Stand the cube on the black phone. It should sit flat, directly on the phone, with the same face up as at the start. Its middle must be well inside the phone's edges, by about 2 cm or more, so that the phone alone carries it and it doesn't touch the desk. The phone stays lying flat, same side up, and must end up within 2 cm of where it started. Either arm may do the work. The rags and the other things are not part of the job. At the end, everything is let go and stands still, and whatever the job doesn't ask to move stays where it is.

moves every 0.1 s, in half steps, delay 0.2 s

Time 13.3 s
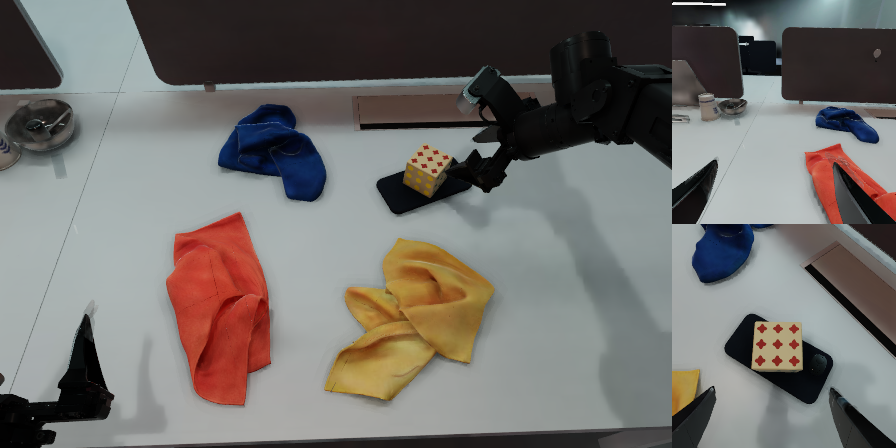C556 R545625361446576535558503582087 L426607289494499600600498506088

hold
hold
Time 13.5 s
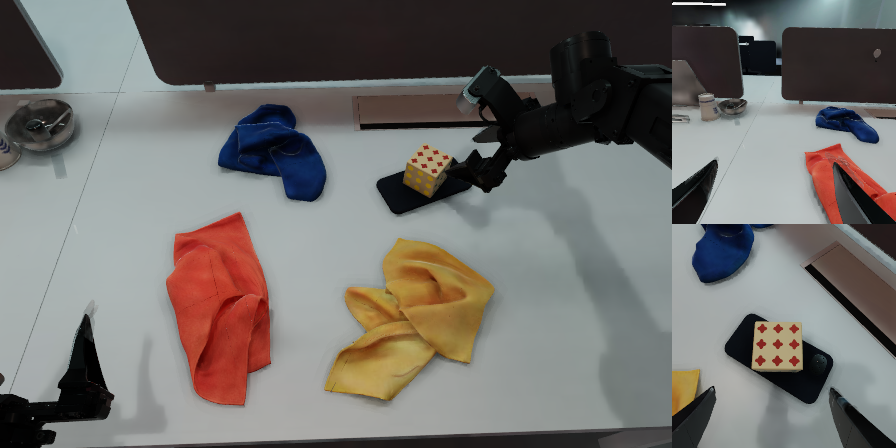C556 R545625361446576535558503582087 L426607289494499600600498506088

hold
hold
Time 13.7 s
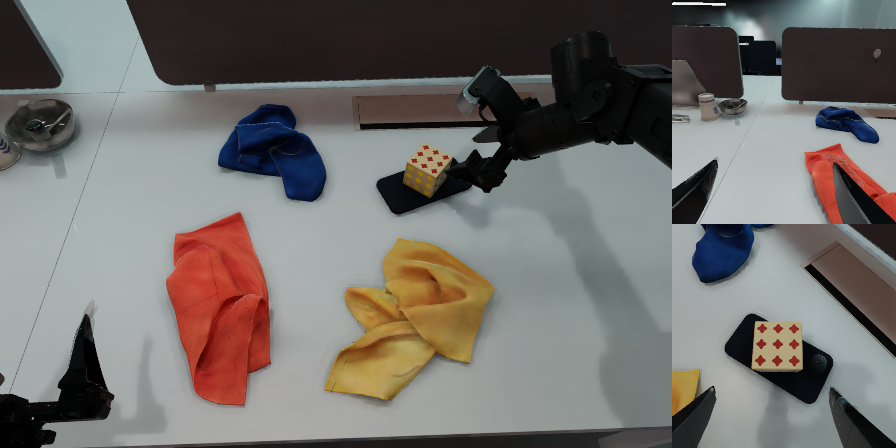C556 R545625361446576535558503582087 L426607289494499600600498506088

hold
hold
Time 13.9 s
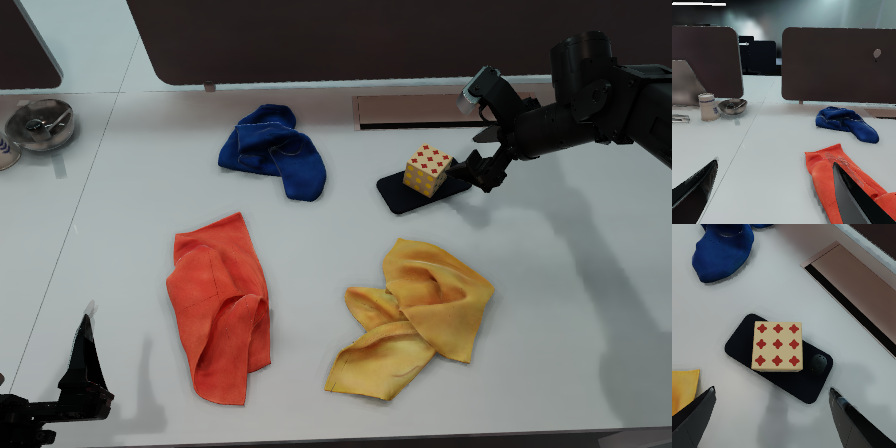C556 R545625361446576535558503582087 L426607289494499600600498506088

hold
hold
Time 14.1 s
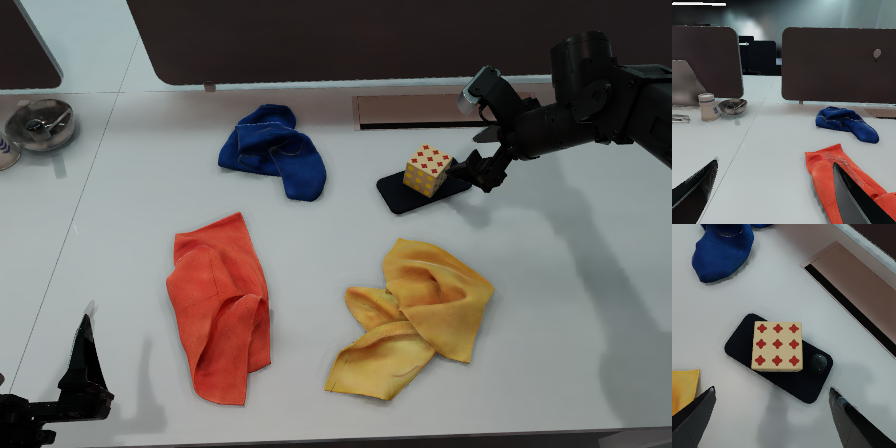C556 R545625361446576535558503582087 L426607289494499600600498506088

done
